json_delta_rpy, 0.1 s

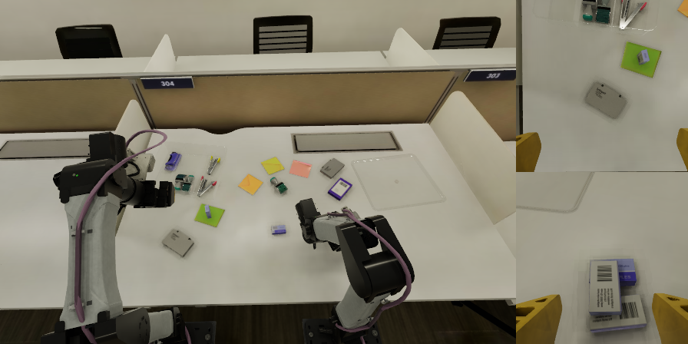R 292 -306 61, 29 -81 -50, -95 -33 -1, 63. L 281 276 309, 44 2 -90, 1 -100 -1, 90. Camera -82 -7 858, 62 0 -78, -2 -100 -2

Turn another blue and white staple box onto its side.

{"right": {"grip": 0.65}, "left": {"position": {"x": -0.1, "y": 0.3, "z": 0.0}}}
